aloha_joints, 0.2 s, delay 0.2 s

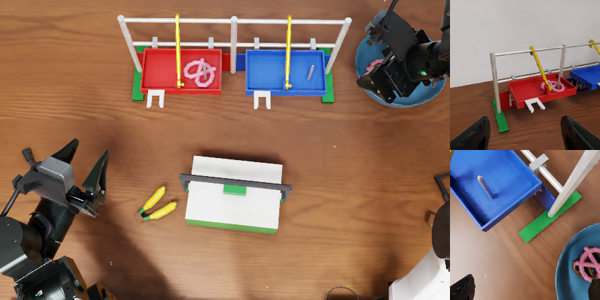R joints -7 108 99 -61 -28 -53, 438 -237 194, 36 41 -84, 75 -66 0, 78. L joints 33 31 12 16 55 1, 256 255 239, 93 -36 -3, -36 -93 0, 51. Camera 28 32 901, 33 1 -94, 1 -100 -1
[0.576, 0.548, 0.201, 0.287, 0.956, 0.014, 0.56, -0.120, 1.890, 1.725, -1.058, -0.484, -0.918, 0.86]

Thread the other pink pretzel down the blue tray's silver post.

[0.576, 0.548, 0.201, 0.287, 0.956, 0.014, 0.57, -0.241, 2.044, 1.832, -1.086, -0.557, -1.051, 0.87]
